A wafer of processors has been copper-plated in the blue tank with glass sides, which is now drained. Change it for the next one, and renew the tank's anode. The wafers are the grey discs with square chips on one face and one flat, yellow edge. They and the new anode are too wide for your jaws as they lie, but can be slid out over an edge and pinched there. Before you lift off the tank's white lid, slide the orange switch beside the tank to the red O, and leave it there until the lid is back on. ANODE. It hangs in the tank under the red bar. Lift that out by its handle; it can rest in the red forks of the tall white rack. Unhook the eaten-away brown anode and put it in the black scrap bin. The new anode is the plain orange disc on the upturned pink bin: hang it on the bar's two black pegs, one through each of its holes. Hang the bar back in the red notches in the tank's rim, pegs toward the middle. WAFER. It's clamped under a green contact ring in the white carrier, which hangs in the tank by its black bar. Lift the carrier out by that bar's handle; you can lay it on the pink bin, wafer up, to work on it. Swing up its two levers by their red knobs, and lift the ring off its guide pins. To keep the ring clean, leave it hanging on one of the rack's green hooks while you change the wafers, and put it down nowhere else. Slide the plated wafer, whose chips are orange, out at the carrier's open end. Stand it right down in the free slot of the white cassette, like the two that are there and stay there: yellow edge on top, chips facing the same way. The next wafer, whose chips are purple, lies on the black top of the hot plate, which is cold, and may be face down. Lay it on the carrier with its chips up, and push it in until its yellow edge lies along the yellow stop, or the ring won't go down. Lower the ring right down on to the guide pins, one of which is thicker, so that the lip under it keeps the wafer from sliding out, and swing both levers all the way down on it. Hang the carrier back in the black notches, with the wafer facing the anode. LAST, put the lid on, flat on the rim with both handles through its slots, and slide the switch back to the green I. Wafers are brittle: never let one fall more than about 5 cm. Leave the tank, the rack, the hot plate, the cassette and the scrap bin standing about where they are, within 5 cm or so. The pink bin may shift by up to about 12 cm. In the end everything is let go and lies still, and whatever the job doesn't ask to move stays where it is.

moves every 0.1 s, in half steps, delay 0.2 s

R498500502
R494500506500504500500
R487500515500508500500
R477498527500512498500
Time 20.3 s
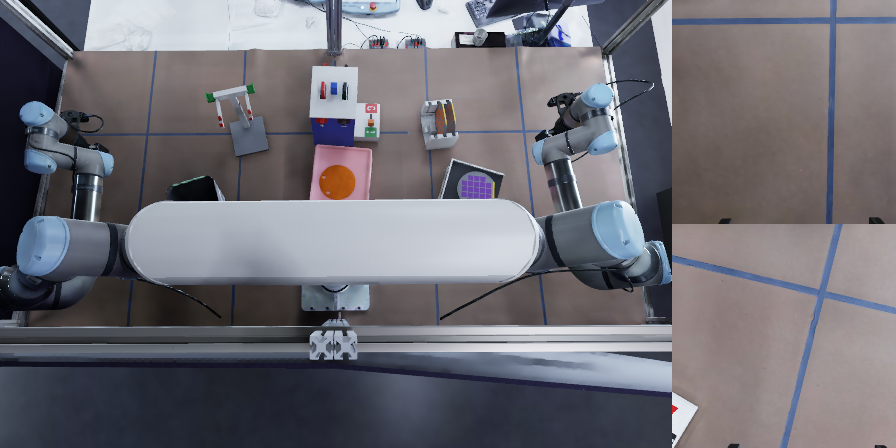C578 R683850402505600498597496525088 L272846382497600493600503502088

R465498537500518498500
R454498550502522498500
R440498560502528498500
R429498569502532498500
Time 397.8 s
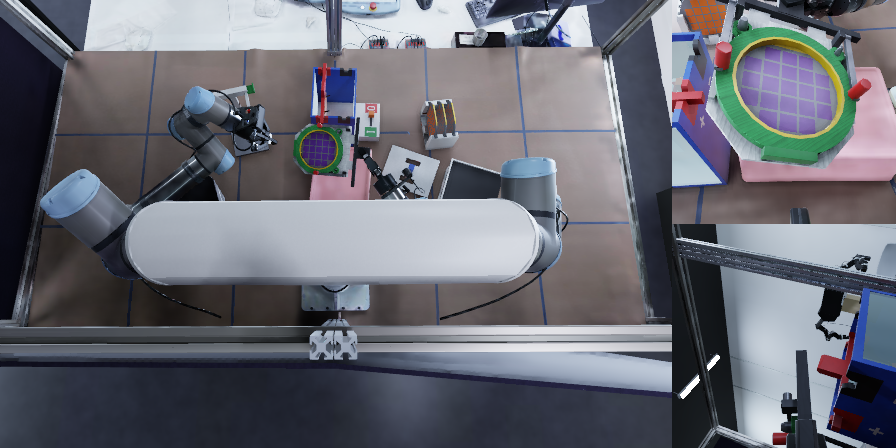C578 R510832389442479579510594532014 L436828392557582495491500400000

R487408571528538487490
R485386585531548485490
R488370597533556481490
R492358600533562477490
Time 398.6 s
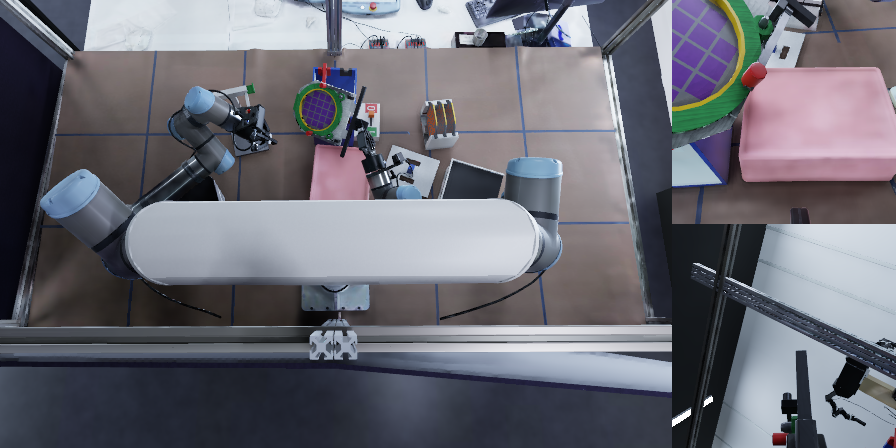C578 R507808406468466589534583544014 L436828392557582495491500400000

R509382568507552480490
R508404554503542482490
R505430538501532486490
R503456524502520490490
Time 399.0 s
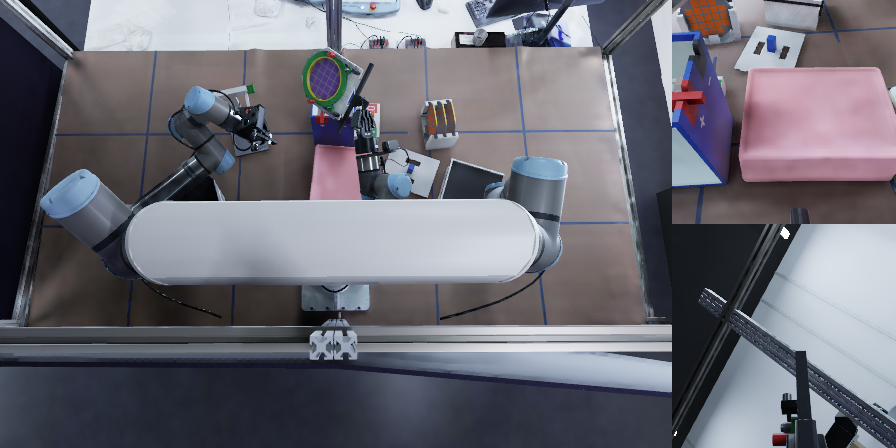C578 R508791416488462592552576538014 L436828392557582495491500400000

R503476514500512494490
R500490508500506498490
R500496504
hold
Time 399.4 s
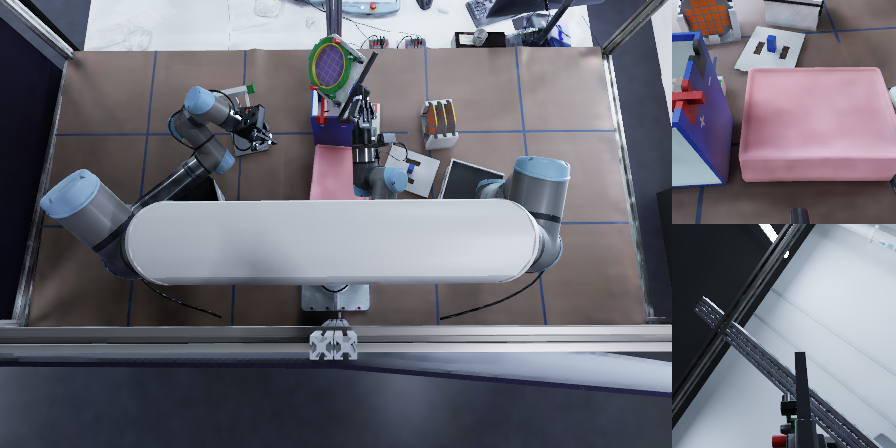C578 R509784420496462592559574533014 L436828392557582495491500400000

hold
hold
hold
hold
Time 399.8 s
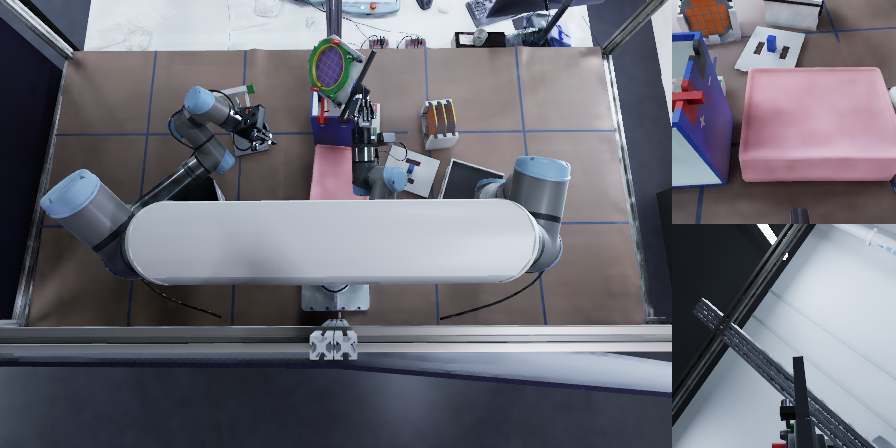C578 R509784420497462593559574532014 L436828392557582495491500400000

R500500504500502498490
R506492510498508498490
R513482522496518498490
R521472533492528496490
R528462545488538496490
R530456555482544495490
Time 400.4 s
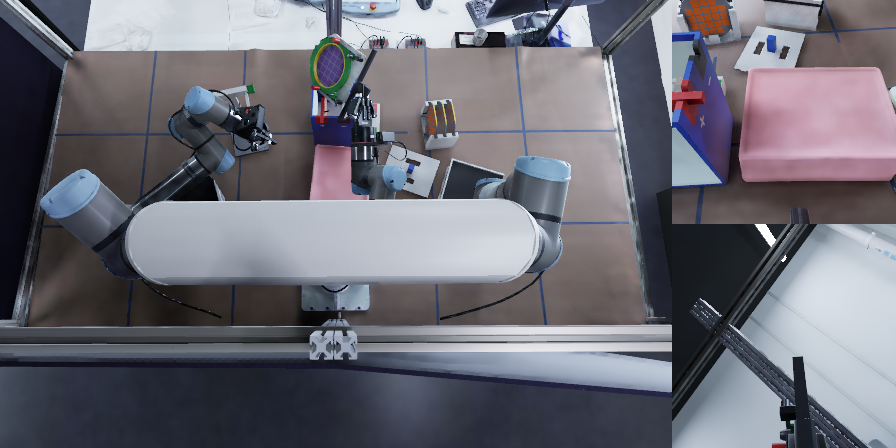C578 R509783421499463593561573530014 L436828392557582495491500400000

R530452561474550495490
R526450563466550495490
R518452563456548494490
R506454562450542494490
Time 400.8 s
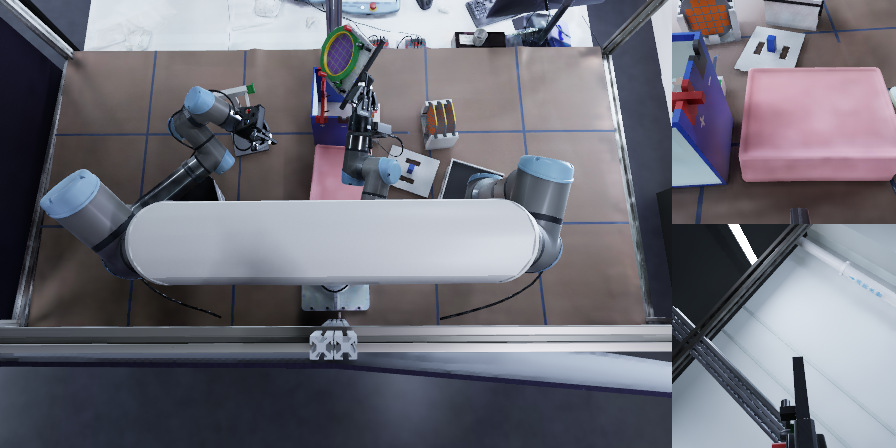C578 R513778427515469594566574514014 L436828392557582495491500400000

R492456558444534494490
R476458553442524494490
R460460548442514494490
R450460540444504494490
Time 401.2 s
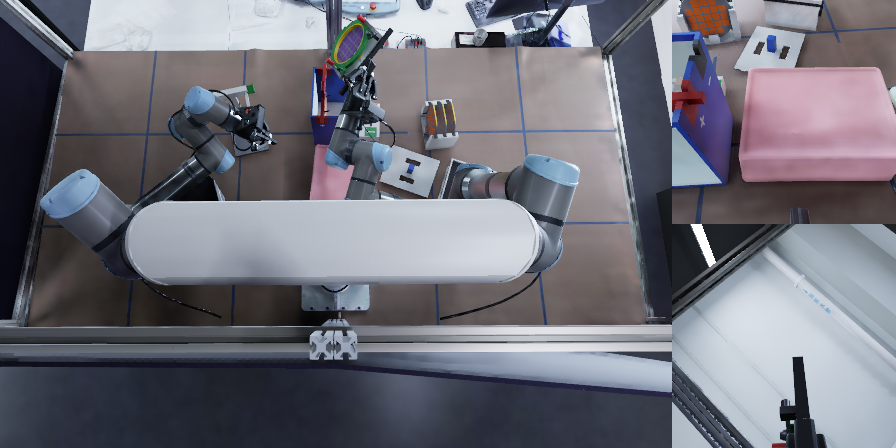C578 R514772435533487594568572486014 L436828392557582495491500400000

R443460532448498496490
R443462526456492496490
R447466518464490497490
R458472514474490497490
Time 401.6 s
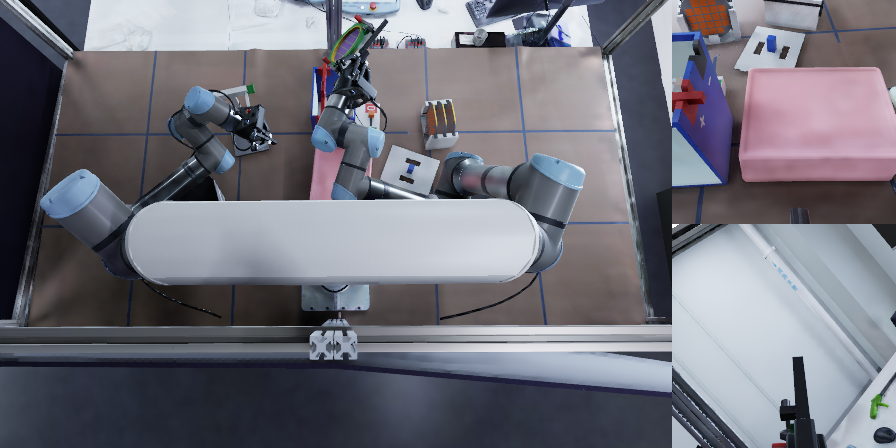C578 R509768440537508593569565467014 L436828392557582495491500400000

R470482507484494499490
R482488505490496498490
R492494502
R496496500
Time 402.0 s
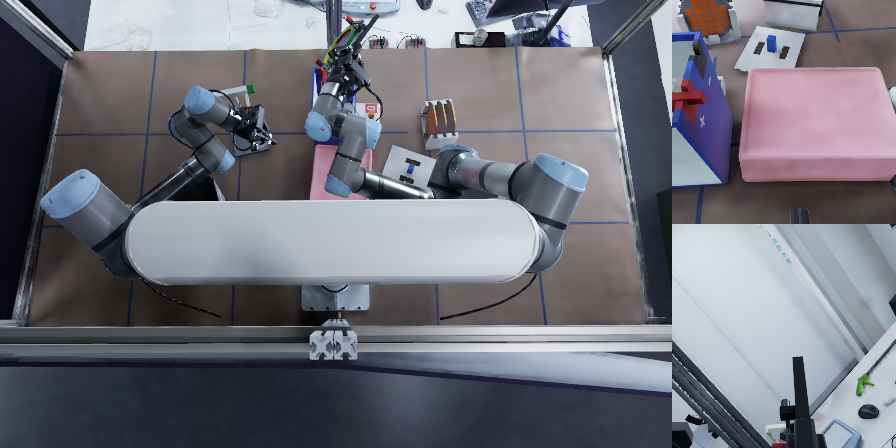C578 R504765442534519592571560462014 L436828392557582495491500400000

hold
hold
R500500502
R502504504494498496490
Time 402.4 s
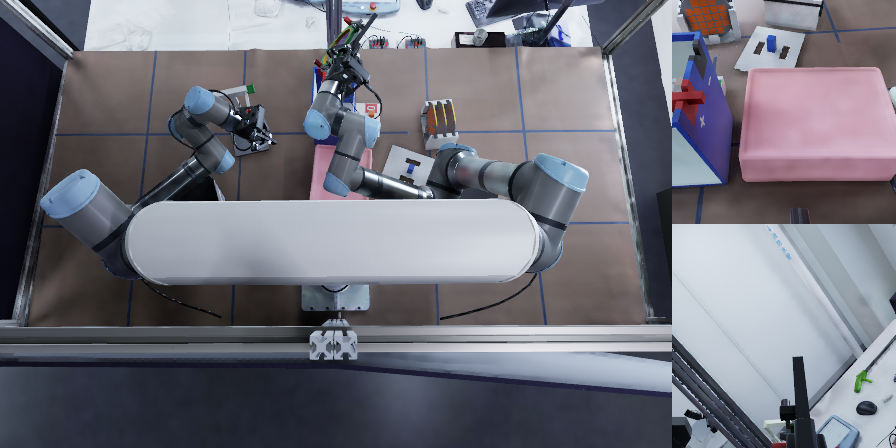C578 R503764442533521592571559461014 L436828392557582495491500400000

R504512510486496491490
R507518516475492485490
R507526522465486479490
R503530524457480474490
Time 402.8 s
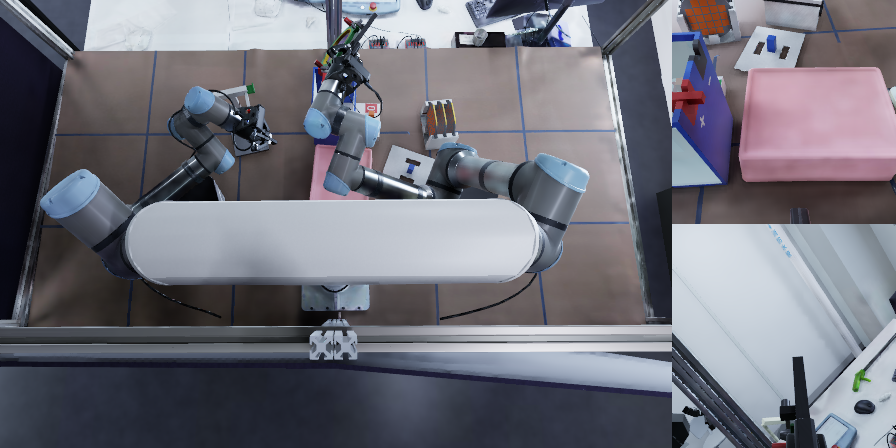C578 R503765443533523592572557460014 L436828392557582495491500400000

R499532526451472470490
R491532526449464468490
R485528525449456466490
R477524521451450466490
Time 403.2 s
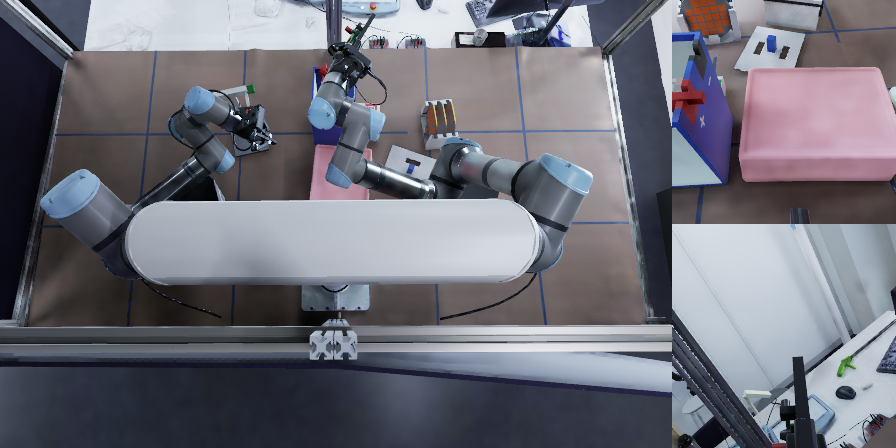C578 R504768445529535589580542457014 L436828392557582495491500400000

R473518517455444466490
R468512513459442468490
R468506511465444471490
R470504507471448473490
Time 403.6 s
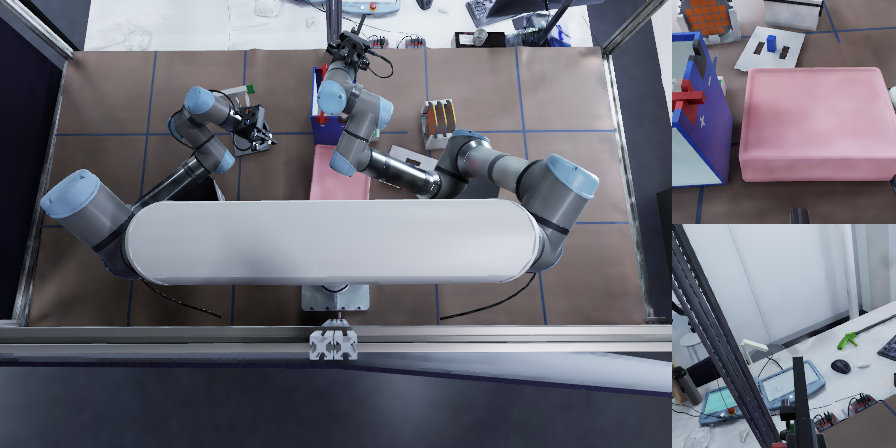C578 R501771448518550585592522468014 L436828392557582495491500400000

R474500505477454479490
R480500503483466485490
R488500500490478490490
R494500500494486494490
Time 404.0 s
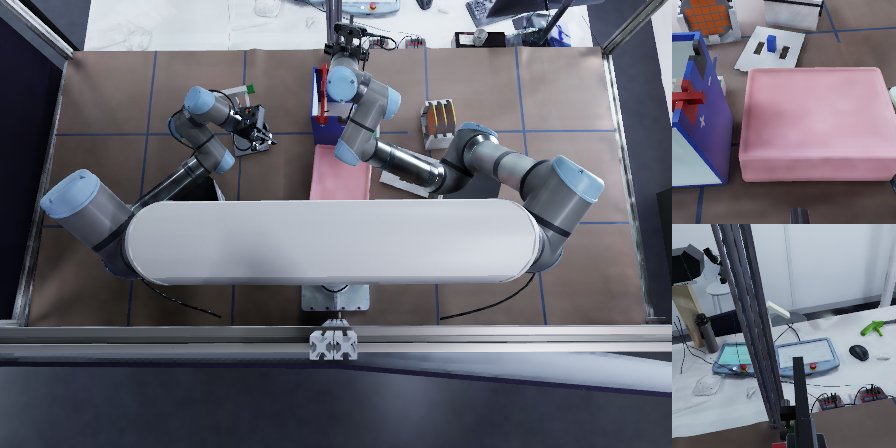C578 R498771449506559580599508487014 L436828392557582495491500400000

R496500500498494496490
hold
hold
hold
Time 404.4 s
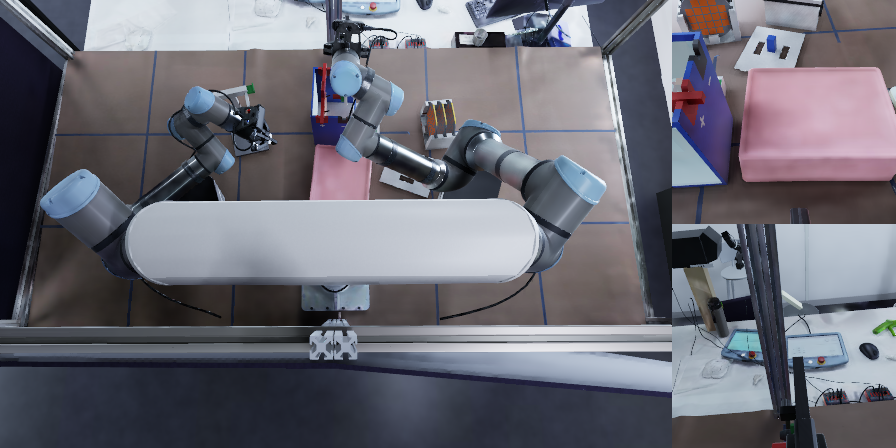C578 R497771449502562578600504494014 L436828392557582495491500400000

hold
hold
hold
hold
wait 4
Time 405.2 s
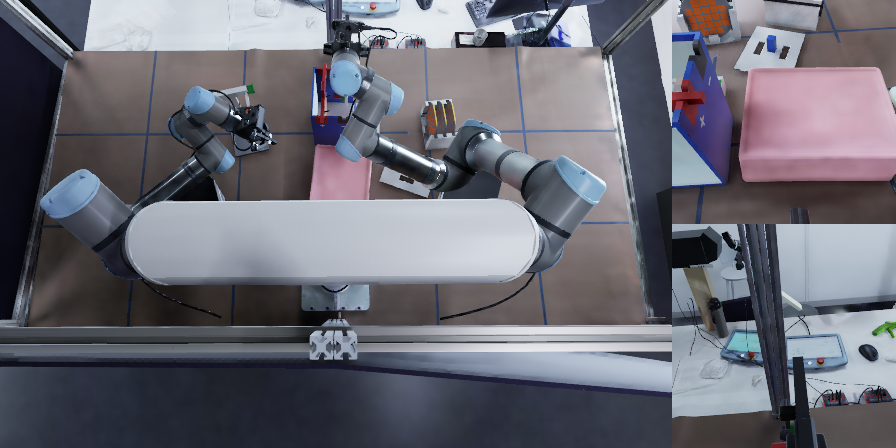C578 R497771449502562579600504494014 L436828392557582495491500400000

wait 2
R498542504
R496638508504502502490
R498732506508502502490
R502716504506504502490
R506712496506502502490
R508646494
R508594494
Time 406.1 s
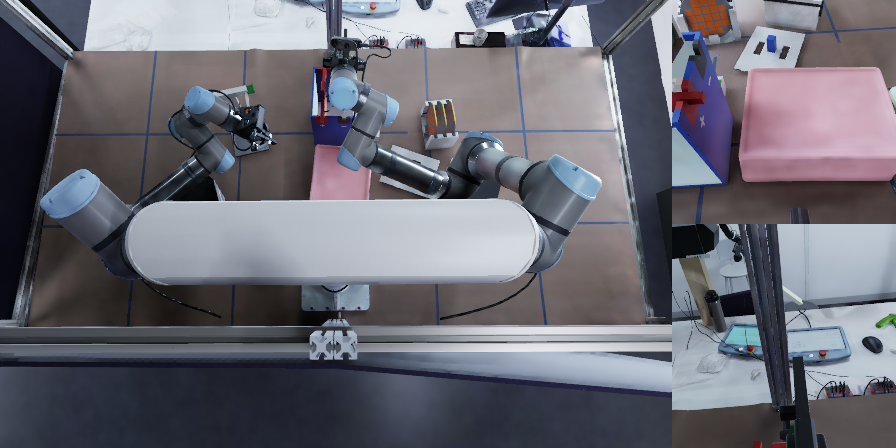C578 R496791450502560580600505493014 L436828392557582495491500400000

R506554498
R504528500
R504514500
R504508500
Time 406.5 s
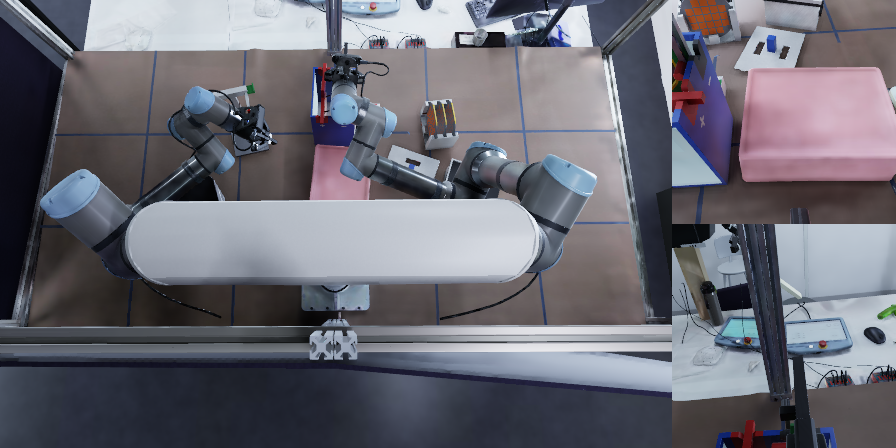C578 R496805449502559580600505493014 L436828392557582495491500400000

R504504500
hold
hold
hold
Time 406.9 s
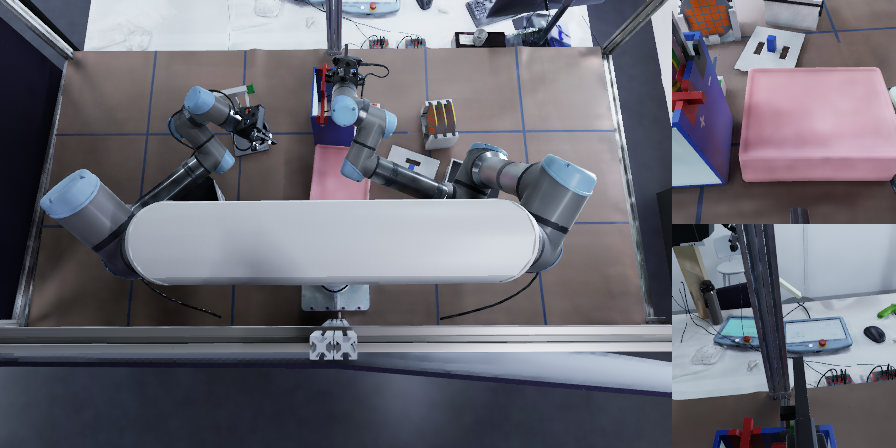C578 R497806449502559581600505493014 L436828392557582495491500400000

hold
R498496500
R498496500
hold
R498496500
R498496500
R498540502
R498620504
R500662504
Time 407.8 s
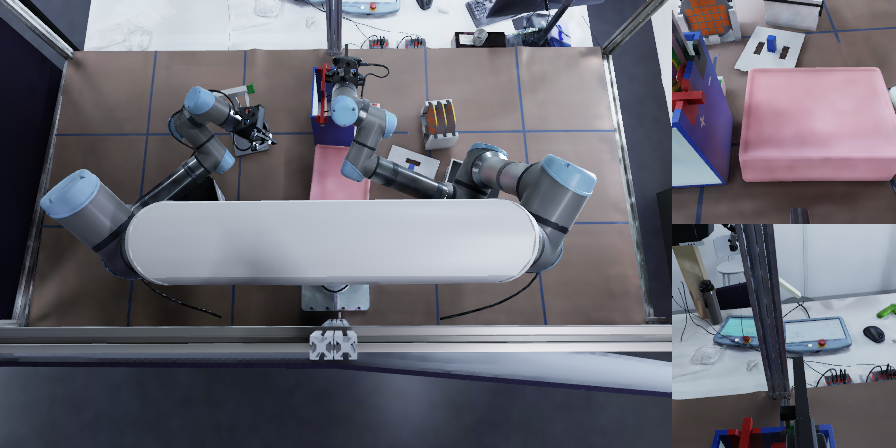C578 R497806449502559581600505493014 L436828392557582495491500400000

R504652502
R504612500
R504568498
R504538498
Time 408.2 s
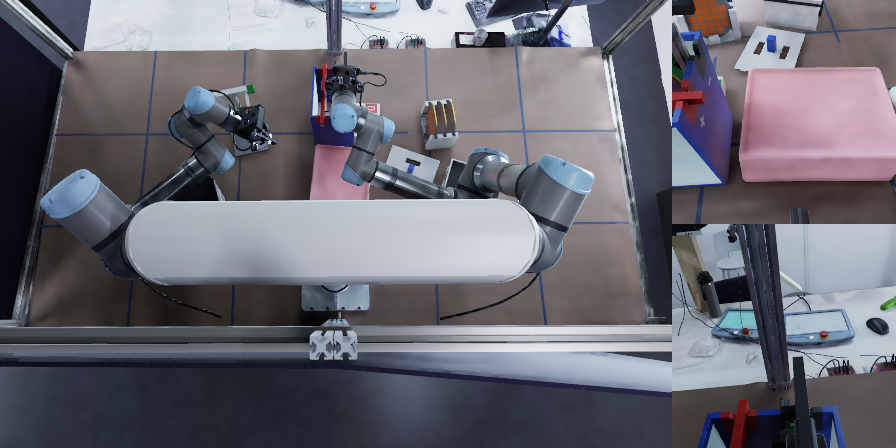C578 R496820450502559581600506493014 L436828392557582495491500400000

R504522498
R504514498
R504510500
R502506500
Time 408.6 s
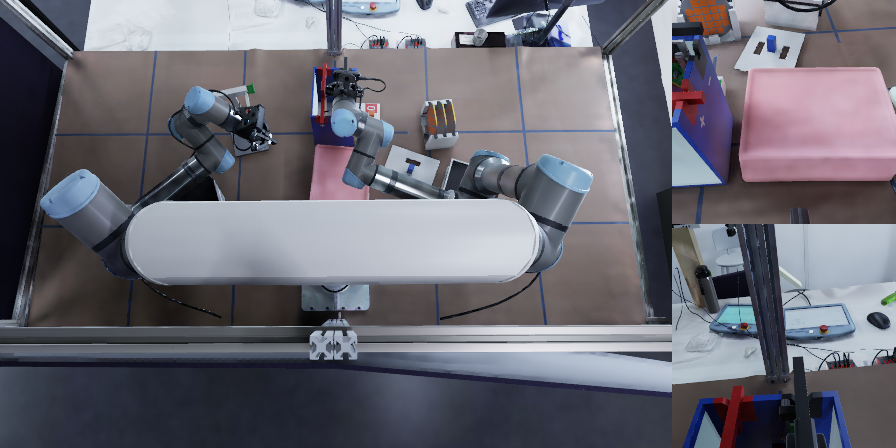C578 R496825450502559581600506493014 L436828392557582495491500400000

hold
hold
hold
hold
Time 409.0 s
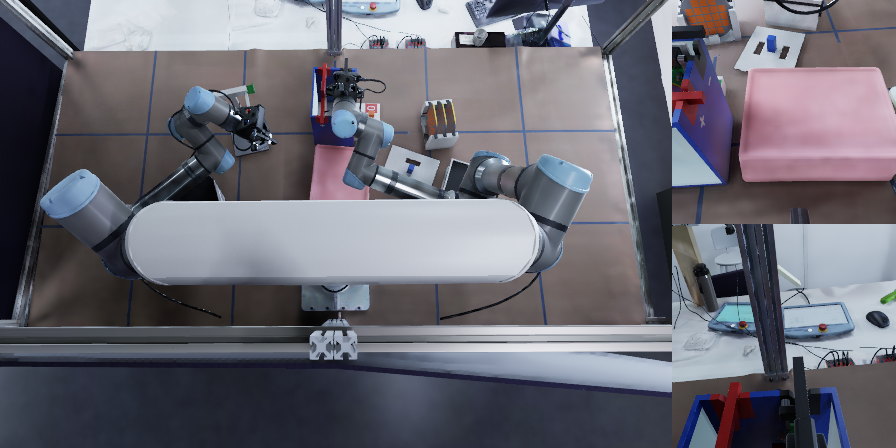C578 R497827449502559581600505493014 L436828392557582495491500400000

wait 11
R502508500
R502514500
R502516500
R502522500
R502528500
R500528500
R500526498
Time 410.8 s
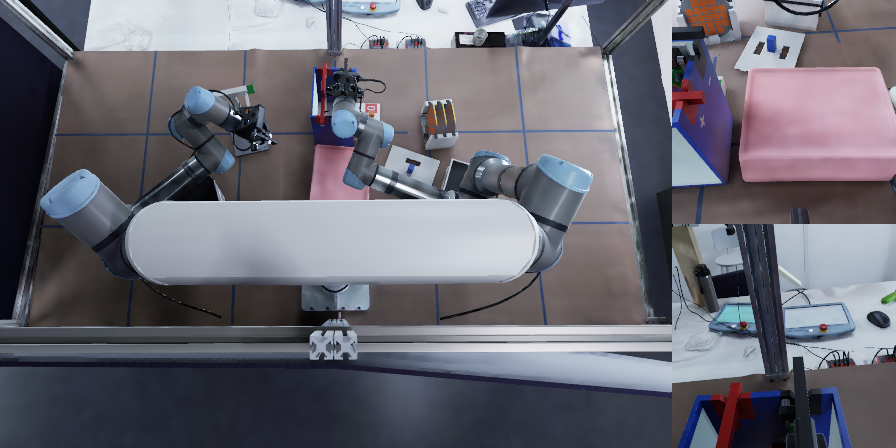C578 R497827450502559581600506493014 L436828392557582495491500400000

R502524498
R502524498
R502524498
R502522498
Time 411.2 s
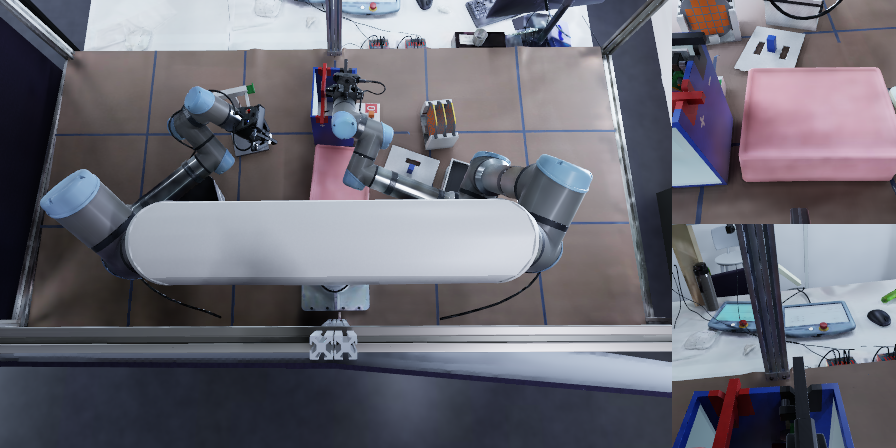C578 R496829450502559581600506493014 L436828392557582495491500400000

R500522498
R500520498
R500520498
R502518496
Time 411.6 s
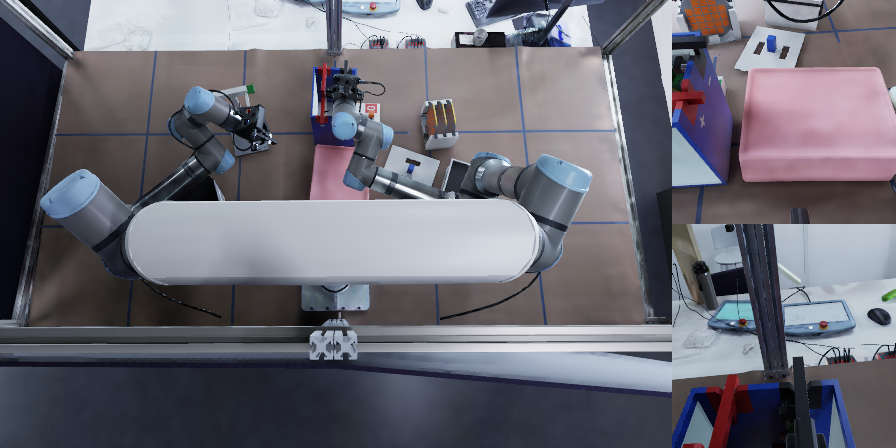C578 R497831450502559581600506493014 L436828392557582495491500400000

R502518496
R502518496
R502516498
R500516498
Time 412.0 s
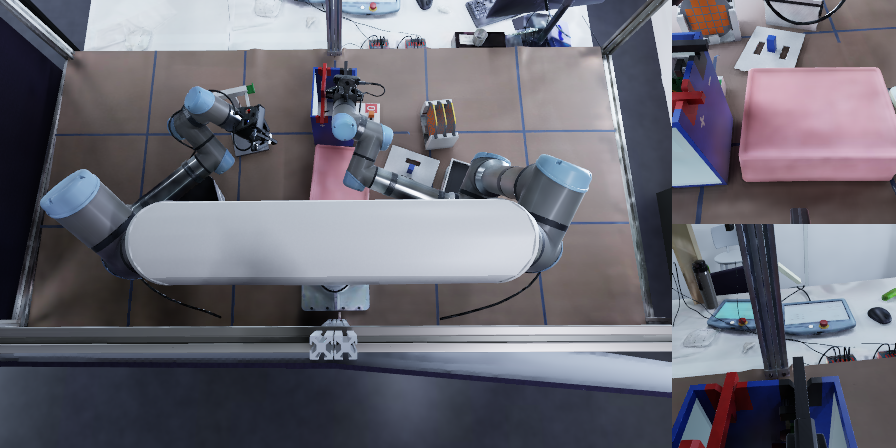C578 R497832450502559581600506493014 L436828392557582495491500400000

R500516498
R500516498
R502516498
R502516498
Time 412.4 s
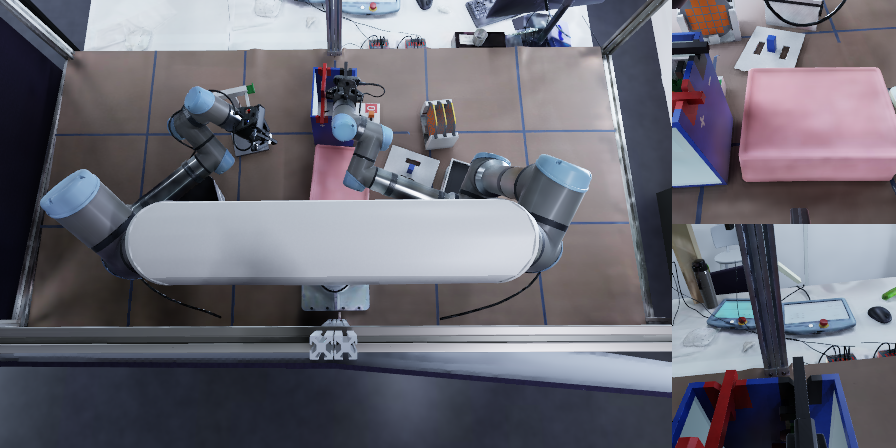C578 R497833450502559581600506493014 L436828392557582495491500400000

R502516496
R502516496
R502516496
R502514498
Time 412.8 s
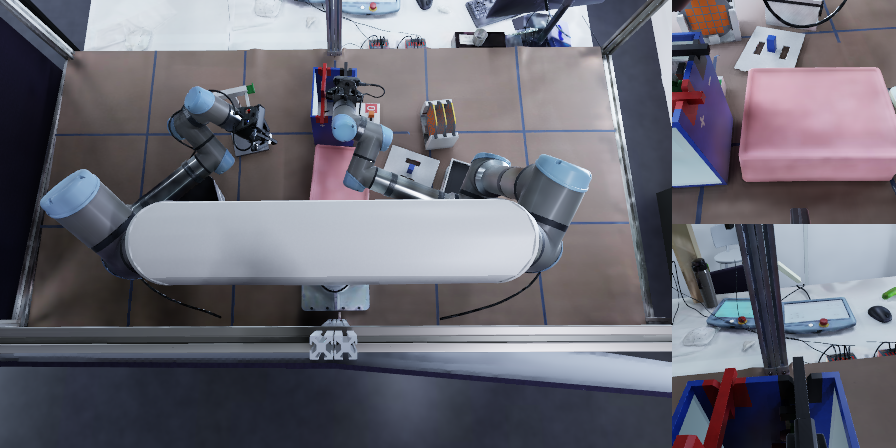C578 R497834450502559581600506493014 L436828392557582495491500400000

R500512498
R500510498
R500510498
R500508498
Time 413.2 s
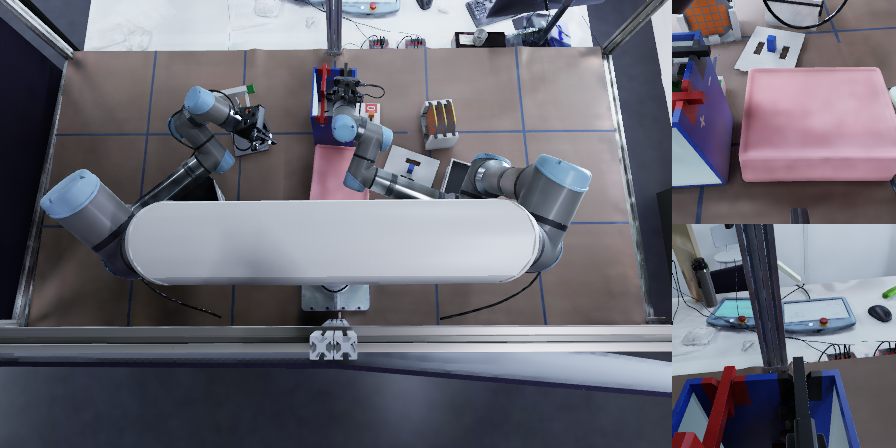C578 R497834450502559581600506493014 L436828392557582495491500400000

R500508498
R500506498
R502504498
hold
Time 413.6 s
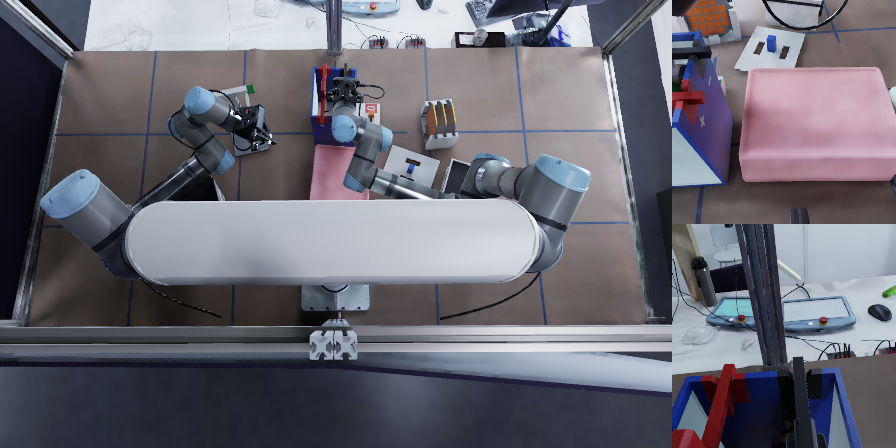C578 R497835450502559581600505493014 L436828392557582495491500400000

hold
hold
hold
R500498500502500500539 L500500500500500500540
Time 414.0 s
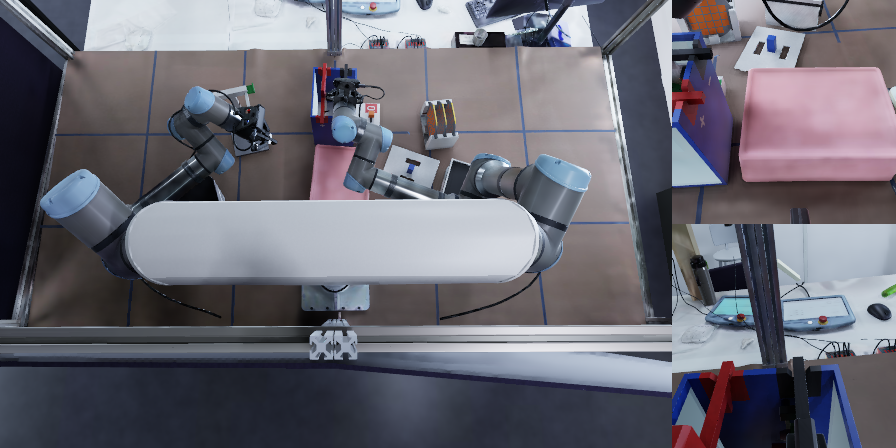C578 R497836450502559581600505493014 L436828392557582495491500400000

R500498500502500500539 L500500500500500500540
R498498500502500500539 L500500500500500500540
R498498500500500500539 L500500500500500500540
R498500500500500500529 L500500500500500500540
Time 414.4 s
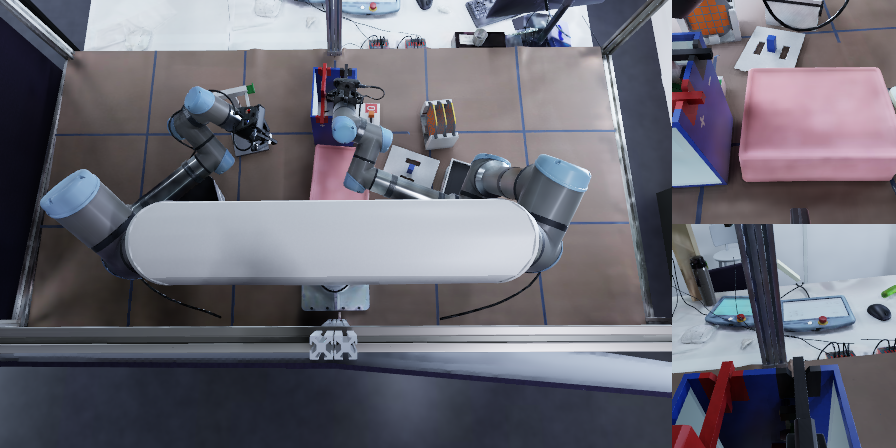C578 R497836450503559581600505493019 L436828392557582495491500400005

R498500500500500500512 L500500500500500500528
L500500500500500500515
L500500500500500500512
L500500500500500500506
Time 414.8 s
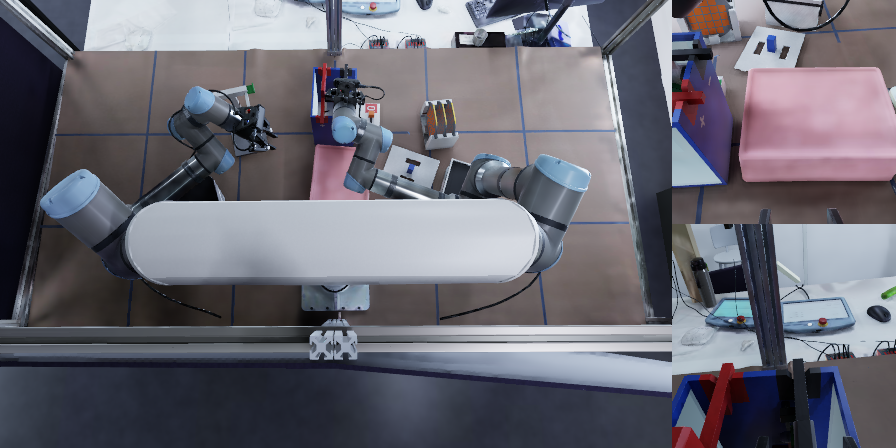C578 R497836450503558581600505493053 L436828392557582495491500400043

hold
hold
hold
hold
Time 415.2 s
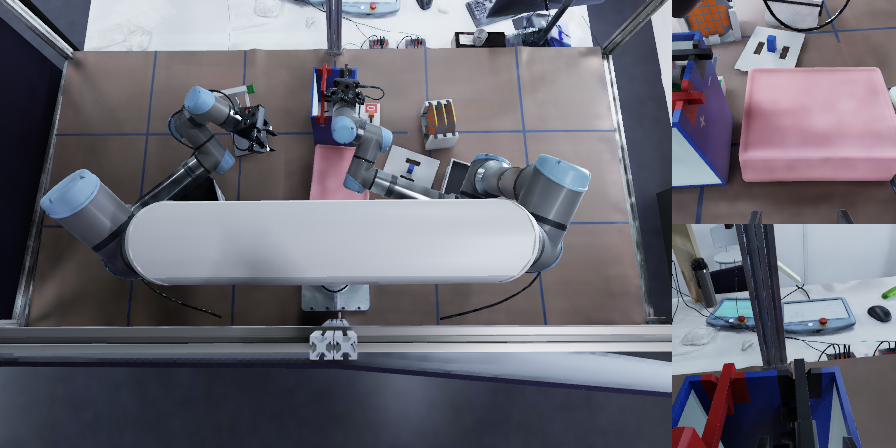C578 R497836450503558581600505493053 L436828392557582495491500400052

R499488480
R500464446
R499450428
R502456436
R502468454
R503482472
R503490486
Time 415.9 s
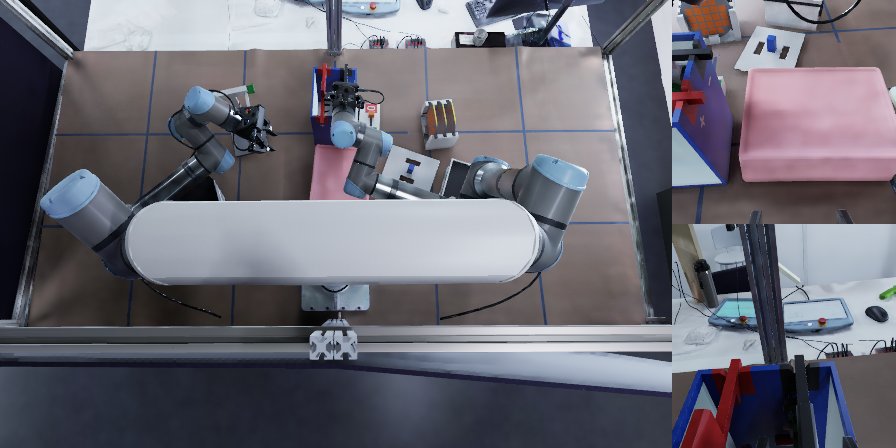C578 R496831443503558581600505493053 L436828392557582495491500400052

R502496494
hold
R500502504
R500504504
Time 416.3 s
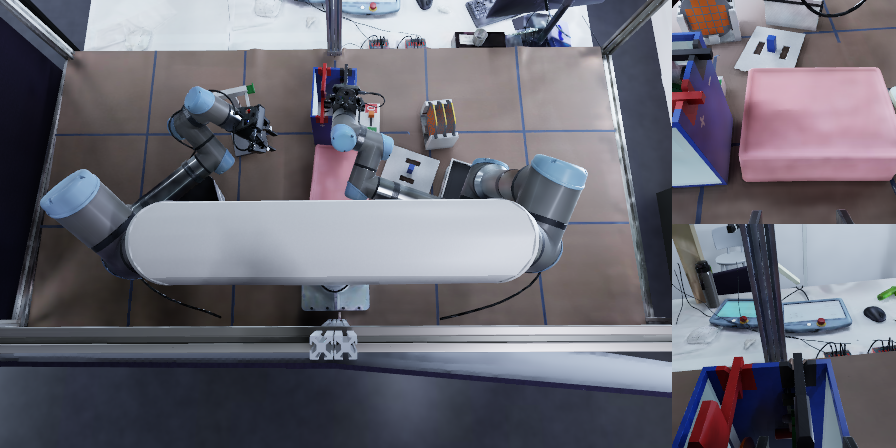C578 R496829440503558581600505493053 L436828392557582495491500400052

R500504504
R500504504
R500504504
R502502504
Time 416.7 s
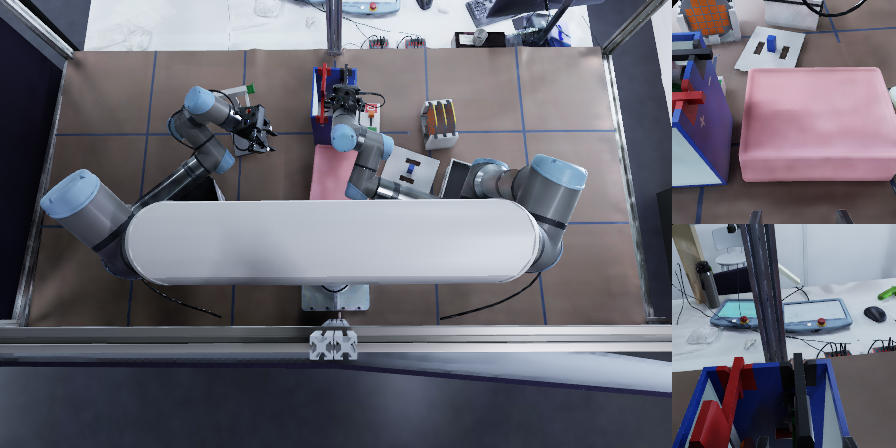C578 R496829440502558581600505493053 L436828392557582495491500400052

hold
hold
hold
hold
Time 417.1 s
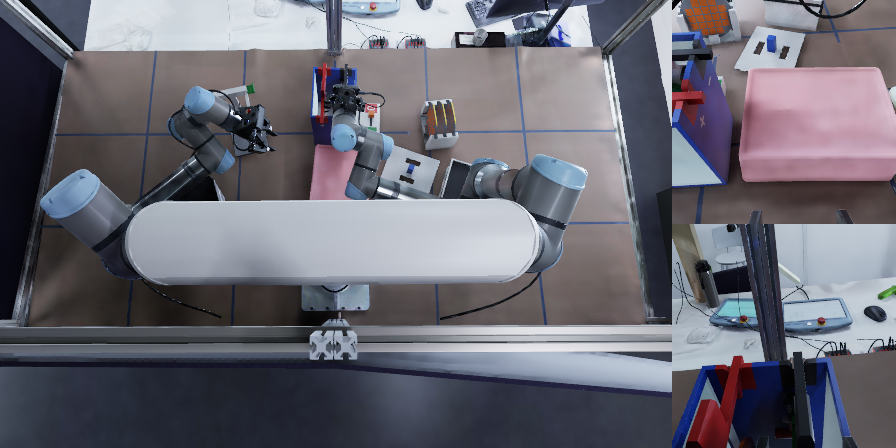C578 R496830440503559581600505493053 L436828392557582495491500400052

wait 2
R512504488494498502500
R542516456486494511500
R579524415477488521500
R611522374467482529500
R622512353465480533500
R607502364469482529500
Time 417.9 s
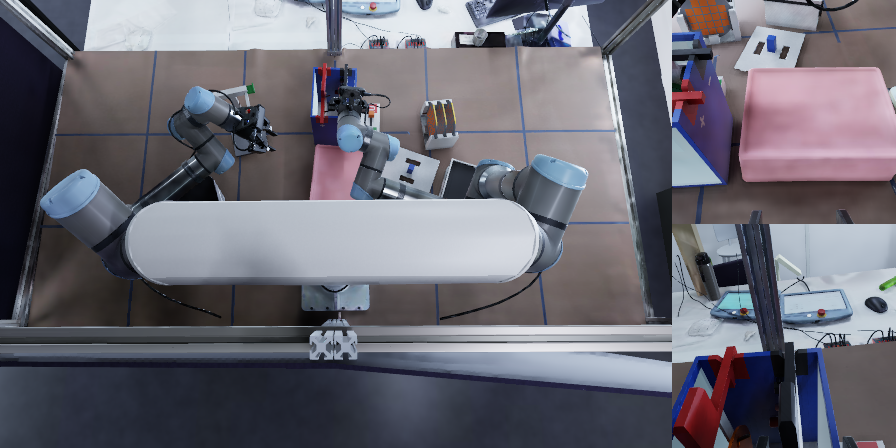C578 R501831436499562578600508495053 L436828392557582495491500400052

R576494399477486521500
R545494434486492513500
R523494465492496508500
R509496482
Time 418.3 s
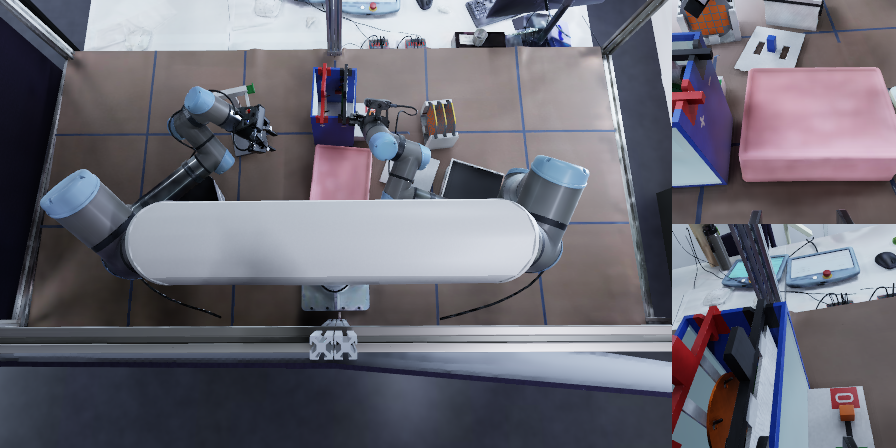C578 R514832421486571569598520500053 L436828392557582495491500400052

R504498492
R502498496
hold
hold
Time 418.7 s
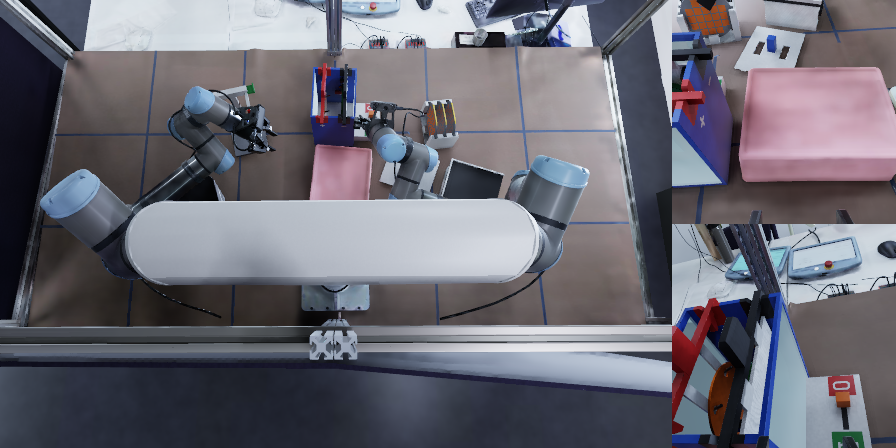C578 R516832418483572567598522501053 L436828392557582495491500400052

R504512500498500498500
R522542493488500496500
R549586484474504493500
R585634471458508490500
R620676455441512486500
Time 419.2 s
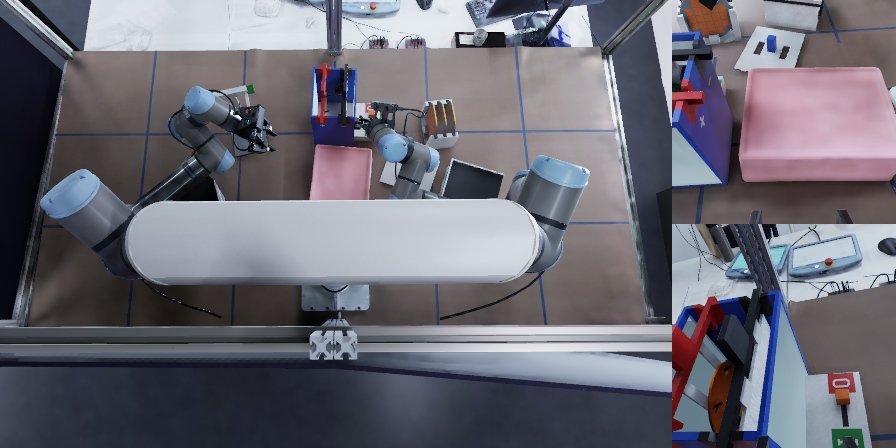C578 R517833417483573566597522501053 L436828392557582495491500400052

R654702436429518485500
R630662445442516488500
R645660430436522488500
R657652418434526491500
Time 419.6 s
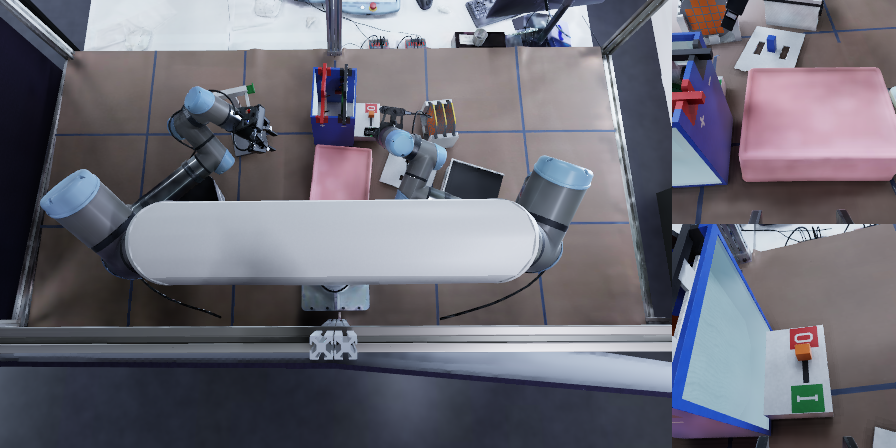C578 R529852412489586549598517493053 L436828392557582495491500400052

R668648405430530491500
R666636399430534493500
R648612404438532494500
R615580423452526496500
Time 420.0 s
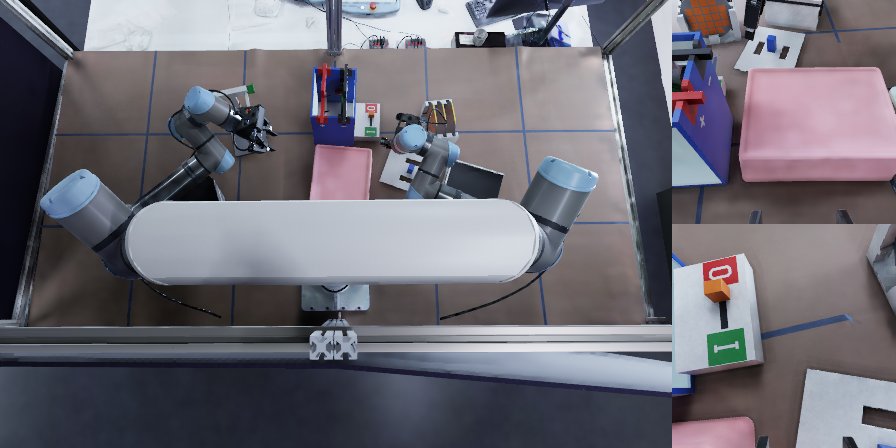C578 R547870403496597525597509479053 L436828392557582495491500400052

R576552449468518497500
R545530470480512497500
R525516485490506498500
R514510493494504498500
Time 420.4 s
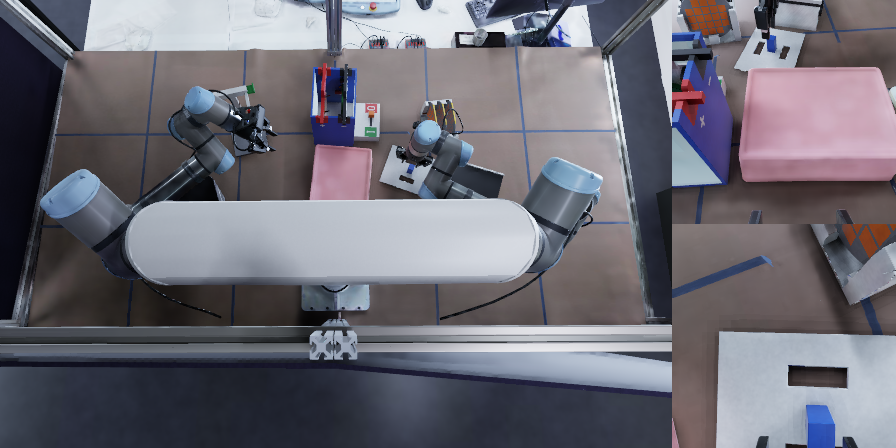C578 R562881393499600504595502467053 L436828392557582495491500400052

R508506498
R504504500
R502504500
hold
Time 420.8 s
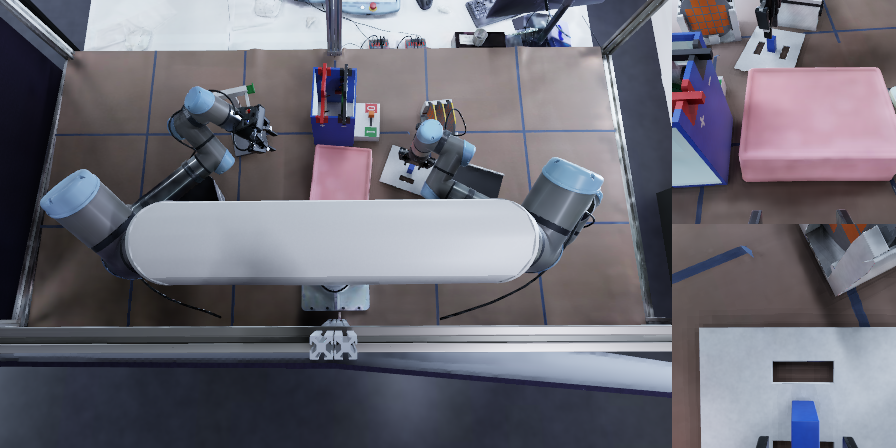C578 R564882392499600500594501465053 L436828392557582495491500400052

hold
hold
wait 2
R500508500500498500510
R500516500500498500510
